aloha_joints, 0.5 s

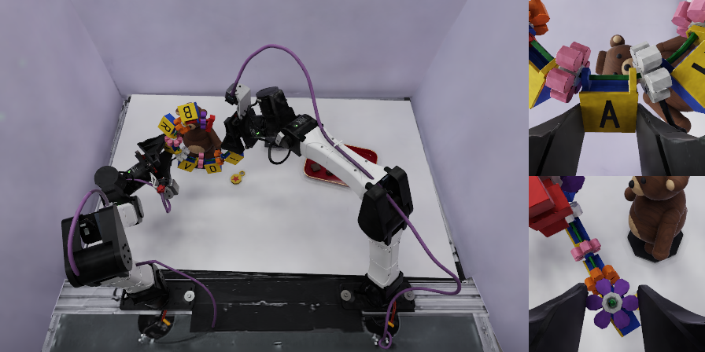R joints 40 112 102 -20 -26 -1, 371 106 244, 32 84 -43, 88 -43 -18, 44. L joints 19 85 26 70 66 67, 369 279 222, 67 -74 7, -11 -19 -97, 43. Camera -172 12 949, 52 0 -86, -1 -100 0
[0.327, 1.477, 0.447, 1.224, 1.159, 1.166, 0.49, 0.695, 1.948, 1.787, -0.347, -0.458, -0.025, 0.50]

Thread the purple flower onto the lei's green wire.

[0.327, 1.477, 0.447, 1.224, 1.159, 1.166, 0.00, 0.691, 1.923, 1.721, -0.254, -0.463, 0.002, 0.68]
